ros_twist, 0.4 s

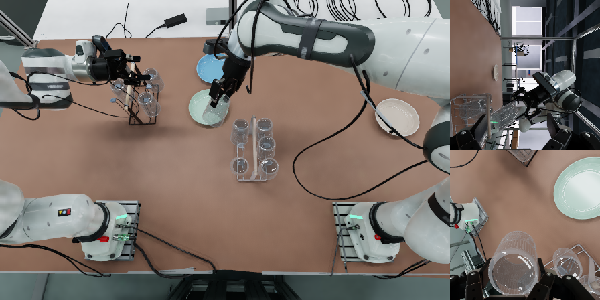R 372 60 315, -37 39 -84, 60 -59 -54, 68. L 486 313 352, 0 -100 0, 0 0 100, 89. Camera -10 29 936, 32 2 -95, 0 -100 -2

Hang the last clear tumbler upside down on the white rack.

right_twist: {linear: {x: -0.095, y: -0.069, z: -0.035}, angular: {x: -0.41, y: -0.49, z: 0.24}}
right_gripper: {position: 0.029}
left_twist: {linear: {x: 0.000, y: -0.001, z: -0.002}, angular: {x: 0.00, y: 0.00, z: 0.00}}
left_gripper: {position: 0.089}
